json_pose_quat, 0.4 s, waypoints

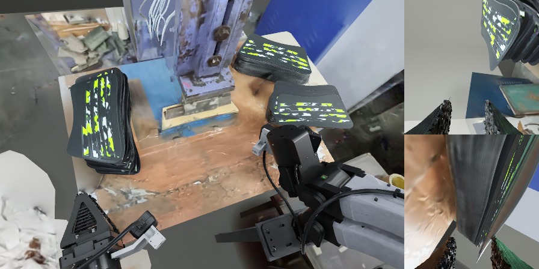R 206 -386 62, 59 -67 -45, 53 -10 84, 31. L 153 108 147, 99 10 -11, -10 -6 -99, 29. Camera 60 2 574, 36 -24 -90, -28 -95 14
{"right": {"position": [0.206, -0.386, 0.062], "rotation": [0.515, 0.735, 0.429, 0.100], "gripper": 0.031}, "left": {"position": [0.153, 0.108, 0.147], "rotation": [0.483, -0.563, 0.487, -0.460], "gripper": 0.029}}

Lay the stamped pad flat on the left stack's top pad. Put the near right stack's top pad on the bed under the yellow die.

{"right": {"position": [0.209, -0.388, 0.069], "rotation": [0.529, 0.737, 0.405, 0.113], "gripper": 0.030}, "left": {"position": [0.154, 0.111, 0.152], "rotation": [0.499, -0.548, 0.499, -0.449], "gripper": 0.030}}
